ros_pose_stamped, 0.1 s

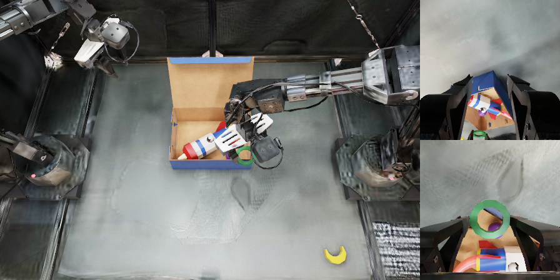R 13 -93 103, -22 -16 -96, -53 85 -2, 55. L 226 254 202, -14 -31 -94, 90 -43 0, 42. Camera -295 -15 828, 43 2 -90, 1 -100 -2
right_pose: {position: {x: 0.0131, y: -0.0933, z: 0.1026}, orientation: {x: 0.273, y: -0.953, z: 0.045, w: 0.126}}
right_gripper: {position: 0.0553}
left_pose: {position: {x: 0.2260, y: 0.2545, z: 0.2023}, orientation: {x: 0.833, y: 0.527, z: -0.144, w: 0.093}}
left_gripper: {position: 0.0420}

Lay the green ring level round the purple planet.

right_pose: {position: {x: 0.0282, y: -0.0754, z: 0.1037}, orientation: {x: 0.257, y: -0.958, z: 0.035, w: 0.124}}
right_gripper: {position: 0.0419}
left_pose: {position: {x: 0.2259, y: 0.2546, z: 0.2022}, orientation: {x: 0.833, y: 0.527, z: -0.144, w: 0.093}}
left_gripper: {position: 0.0415}
